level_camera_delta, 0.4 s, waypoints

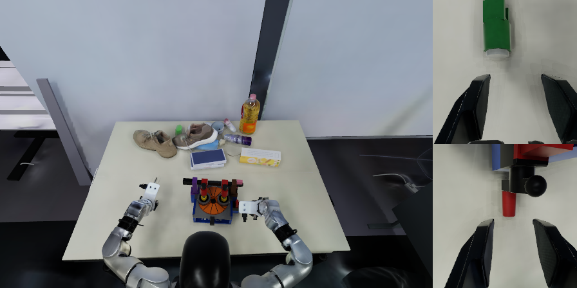R 184 926 428, -26 90 36, 3 -37 93, 33. L -265 939 469, -8 79 61, 95 25 -19, 46. Camera 987, 2 75 66, 100 -3 0

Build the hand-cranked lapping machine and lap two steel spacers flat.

R502501499499500499501 L490497515502498503501
